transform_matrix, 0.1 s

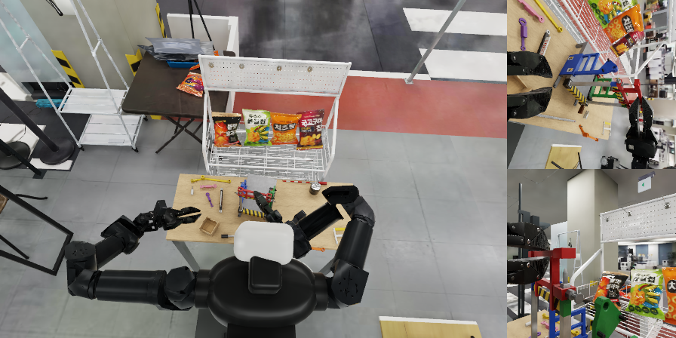R 428 14 287, 84 54 1, 1 0 -100, 9. L 369 270 191, 38 -82 -42, -91 -42 0, 18. Camera -125 42 1408, 52 -1 -85, 2 -100 3
right matrix: 0.545 0.011 0.839 0.428 -0.839 0.002 0.545 0.014 0.005 -1.000 0.010 0.287; gripper: 0.009
left matrix: 0.180 -0.909 0.377 0.369 -0.381 -0.418 -0.825 0.270 0.907 0.005 -0.421 0.191; gripper: 0.018

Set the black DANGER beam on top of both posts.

right matrix: 0.544 0.007 0.839 0.428 -0.839 0.000 0.544 0.012 0.004 -1.000 0.006 0.279; gripper: 0.000
left matrix: 0.178 -0.909 0.376 0.369 -0.380 -0.416 -0.826 0.270 0.907 0.004 -0.420 0.191
